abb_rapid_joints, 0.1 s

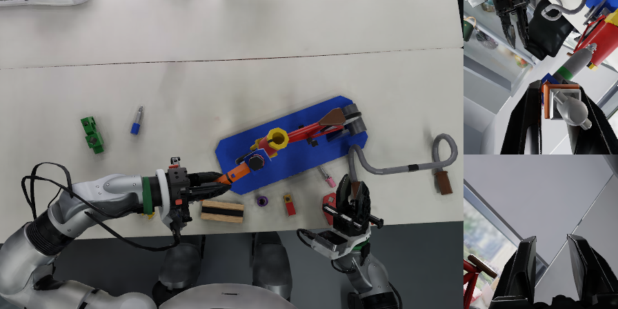R joints 17 -46 7 -16 -30 -28 -58, 227 -199 220, 72 15 67, -44 -65 62, 23. L joints -51 80 -32 -28 59 -38 13, 223 16 222, 18 -94 -28, 73 31 -60, 13. Camera 176 -7 862, 15 2 -99, 3 -100 -1
T_ROB_R: MoveAbsJ [17.5,-46.5,6.7,-15.5,-30.3,-28.3,-58.4], vmax, fine, tool0;
T_ROB_R: g_MoveTo 23.5;
T_ROB_L: MoveAbsJ [-51.3,79.7,-32.4,-28.4,58.6,-37.5,12.9], vmax, fine, tool0;
T_ROB_L: g_MoveTo 13.4;

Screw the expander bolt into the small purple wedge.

T_ROB_R: g_MoveTo 23.9;
T_ROB_L: MoveAbsJ [-50.5,75.5,-37.0,-26.9,63.6,-42.5,17.0], vmax, fine, tool0;
T_ROB_L: g_MoveTo 0.0;
